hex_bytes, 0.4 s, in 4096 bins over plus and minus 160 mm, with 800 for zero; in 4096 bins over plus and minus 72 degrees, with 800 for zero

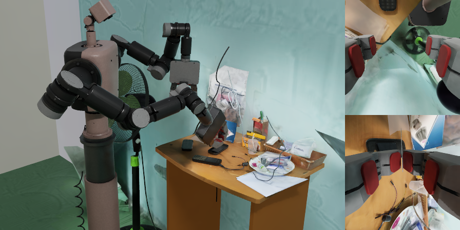R 228 774 1775, 32 64 70, 57 -72 39, 10. L 52 706 2000, -4 100 2, -99 -4 14, 106. Camera 842, 0 34 94, 100 0 0

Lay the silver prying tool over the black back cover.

7F67F78028087FC802E8780080080080080080000F
